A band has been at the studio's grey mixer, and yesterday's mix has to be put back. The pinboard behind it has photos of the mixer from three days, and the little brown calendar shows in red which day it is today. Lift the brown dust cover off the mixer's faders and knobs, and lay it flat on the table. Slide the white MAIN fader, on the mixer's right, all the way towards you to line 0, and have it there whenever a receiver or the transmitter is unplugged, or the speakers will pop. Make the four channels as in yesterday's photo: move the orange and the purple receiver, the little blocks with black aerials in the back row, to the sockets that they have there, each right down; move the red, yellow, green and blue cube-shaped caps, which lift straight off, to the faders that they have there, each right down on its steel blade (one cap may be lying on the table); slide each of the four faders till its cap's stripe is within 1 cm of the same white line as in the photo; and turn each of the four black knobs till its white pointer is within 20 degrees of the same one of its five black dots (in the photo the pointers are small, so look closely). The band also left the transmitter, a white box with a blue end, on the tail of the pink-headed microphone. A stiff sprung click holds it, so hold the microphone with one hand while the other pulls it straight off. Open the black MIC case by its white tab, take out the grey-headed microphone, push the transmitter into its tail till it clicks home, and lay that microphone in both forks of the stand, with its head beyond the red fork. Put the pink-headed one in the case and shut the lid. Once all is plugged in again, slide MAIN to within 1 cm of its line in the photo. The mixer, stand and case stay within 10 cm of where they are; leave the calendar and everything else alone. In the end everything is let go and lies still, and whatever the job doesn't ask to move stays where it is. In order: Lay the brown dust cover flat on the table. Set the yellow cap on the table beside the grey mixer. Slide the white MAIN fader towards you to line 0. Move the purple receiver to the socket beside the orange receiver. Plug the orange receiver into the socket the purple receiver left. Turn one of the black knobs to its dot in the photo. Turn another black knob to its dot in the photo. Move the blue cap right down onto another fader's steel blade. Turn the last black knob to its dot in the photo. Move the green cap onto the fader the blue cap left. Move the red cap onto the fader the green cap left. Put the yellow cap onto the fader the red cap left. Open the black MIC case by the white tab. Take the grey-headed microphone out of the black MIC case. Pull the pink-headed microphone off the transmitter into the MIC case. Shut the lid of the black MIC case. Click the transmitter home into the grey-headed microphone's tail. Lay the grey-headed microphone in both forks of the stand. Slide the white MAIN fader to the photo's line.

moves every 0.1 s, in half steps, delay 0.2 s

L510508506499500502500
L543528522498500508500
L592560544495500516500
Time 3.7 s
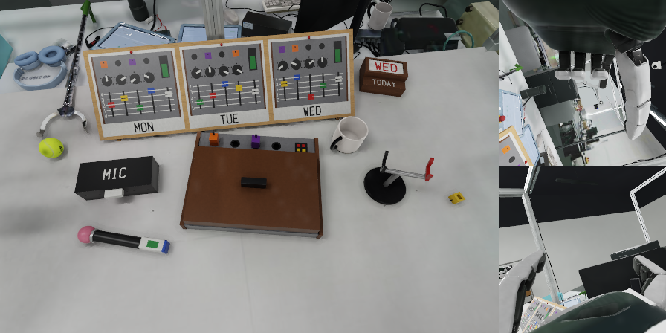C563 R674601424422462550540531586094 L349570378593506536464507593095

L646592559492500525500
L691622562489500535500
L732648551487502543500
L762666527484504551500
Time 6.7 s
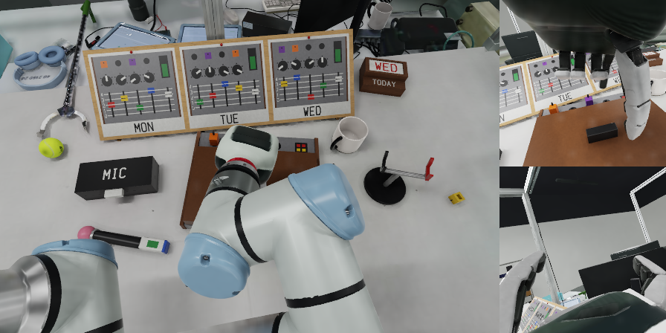C563 R674601424422462550540531586094 L503645315501600500504500600095

hold
hold
hold
L496522514
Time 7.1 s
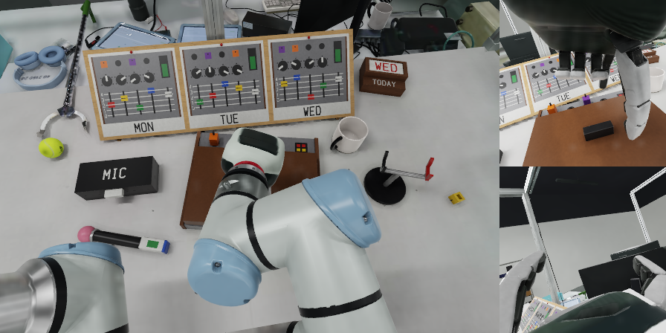C563 R674601424422462550540531586094 L504645314500600500505500600095

L485568542
L470610571500502500500
L465604568
L477556540
L491516511
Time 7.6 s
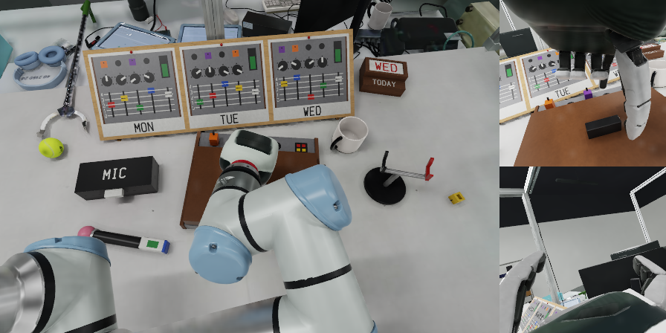C563 R674601424422462550540531586094 L502658321500600500506500600095

hold
hold
hold
L499510497500502500460
L501518494500502500460
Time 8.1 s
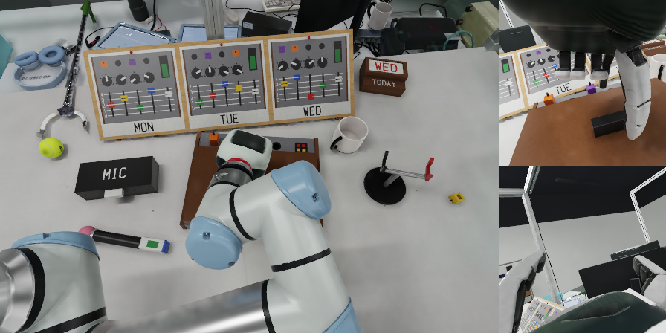C563 R674601424422462550540531586094 L500662324500600500506500600095

L501526494500500500472
L503528495500500500492
L500532500
L501532498
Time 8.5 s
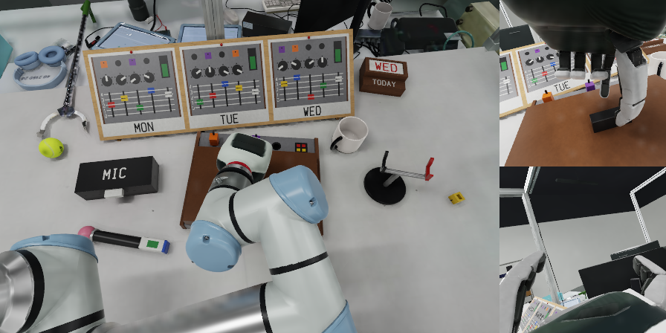C563 R674601424422462550540531586094 L500665324500600500507500600049

L501528498
L501524498
L500516500
L501512498
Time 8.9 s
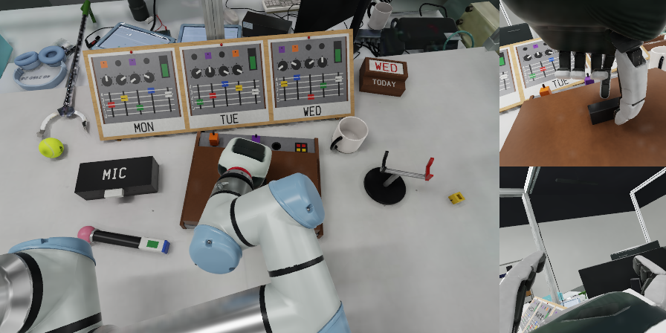C563 R674601424422462550540531586094 L500670324500600500507500600047

L501506498
L501504498
L500502500500500500460
L500502500500500500460
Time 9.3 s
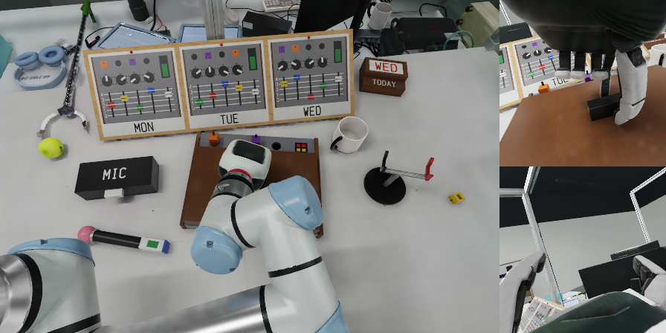C563 R674601424422462550540531586094 L500672324500600500507500600047

L500502500500500500483
L501502498500500500485
L501502498500500500485
L499502497500500500485
L499490497
L499478497
L500472500
L505466503
